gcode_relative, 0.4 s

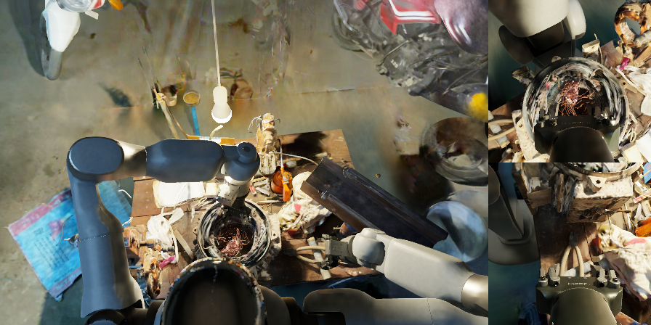R 222 -302 104, 18 27 -95, 98 -11 15, 65. L 283 -22 195, -37 6 -93, 42 90 -11, 59. Camera -2 -31 1217, 46 -2 -89, -2 -100 2

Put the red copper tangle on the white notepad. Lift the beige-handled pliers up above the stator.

T1 G91 G1 X4.5 Y11.4 Z-36.7 A0.1 B-0.6 C-1.3 S63.8
T2 G91 G1 X-20.1 Y4.4 Z-45.9 A0.3 B-0.4 C0.1 S58.3
